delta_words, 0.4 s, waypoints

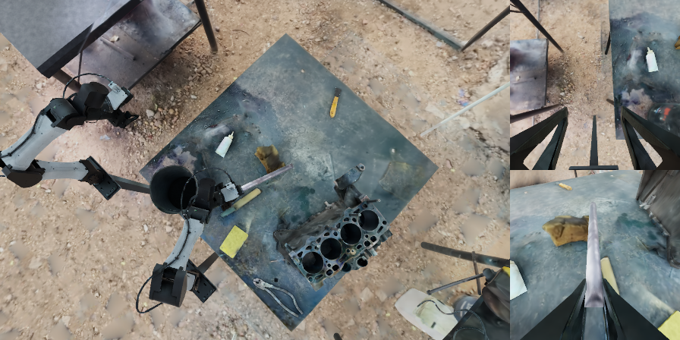R -72 1135 99, 69 63 35, 44 2 -90, 22. L -477 986 391, 37 85 38, 71 0 -70, 74. Camera 1249, 0 99 16, 100 0 0

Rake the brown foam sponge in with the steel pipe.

R right 35 up 23 near 50 tipaway 2 ccw 5 tipright 7 close 22 L right 0 close 1
